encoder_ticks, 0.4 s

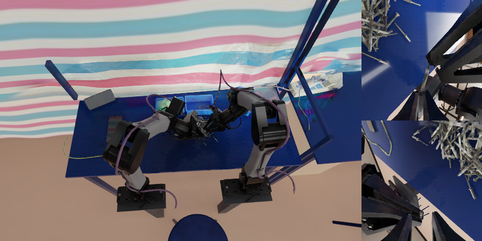R joints 3 103 62 -65 -52 -5, 249 -82 105, -21 78 -59, -9 -62 -78, 19. L joints -31 94 50 -21 48 -33, 220 -50 99, -16 -78 -60, -8 -60 80, 4. Camera -172 44 973, 48 -1 -88, -6 -100 -2
2081,3222,2754,1314,1455,1987,19,1692,3122,2615,1806,2600,1673,4

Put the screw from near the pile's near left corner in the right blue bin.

2077,3230,2759,1304,1452,1981,20,1691,3126,2618,1802,2586,1679,0
